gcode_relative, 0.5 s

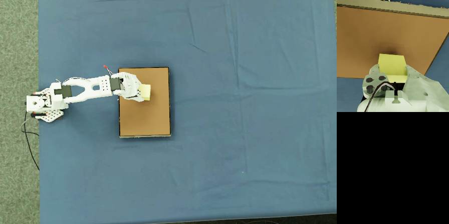R 285 27 77, 38 4 -92, -11 99 0, 35. Camera 334 -131 1209, 3 8 -100, 100 -3 3

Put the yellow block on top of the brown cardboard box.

G91 G1 X-0.3 Y-7.3 Z-10.5 A-0.4 B-0.2 C-0.7 S22.1
